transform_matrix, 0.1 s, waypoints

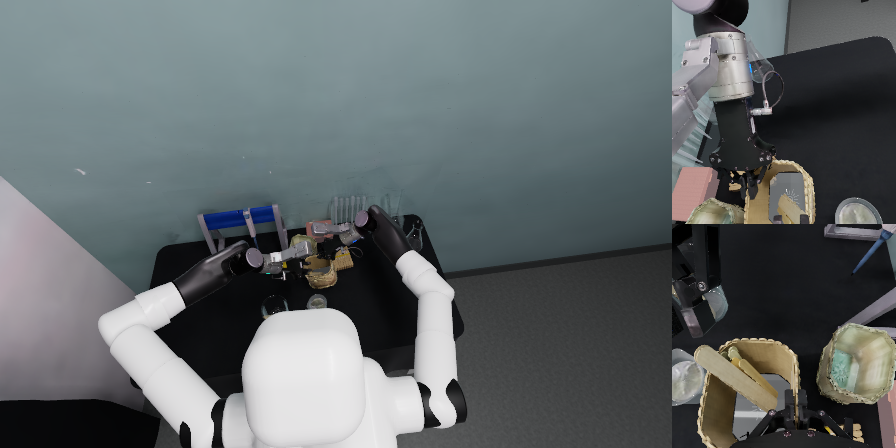R 563 -7 169, 1 69 -73, 99 8 9, 3. L 477 38 236, 30 -64 -71, -95 -14 -28, 17. Camera -111 -24 1213, 62 -4 -79, -8 -100 -1
right matrix: -0.115 0.993 0.010 0.563 0.721 0.077 0.689 -0.007 0.683 0.086 -0.725 0.169; gripper: 0.003
left matrix: -0.081 -0.950 0.301 0.477 -0.757 -0.138 -0.639 0.038 0.649 -0.280 -0.708 0.236; gripper: 0.017

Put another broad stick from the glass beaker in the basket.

right matrix: -0.114 0.993 0.011 0.562 0.721 0.075 0.688 -0.007 0.683 0.086 -0.725 0.168; gripper: 0.000
left matrix: -0.059 -0.952 0.299 0.448 -0.790 -0.139 -0.598 0.064 0.611 -0.271 -0.744 0.231; gripper: 0.026
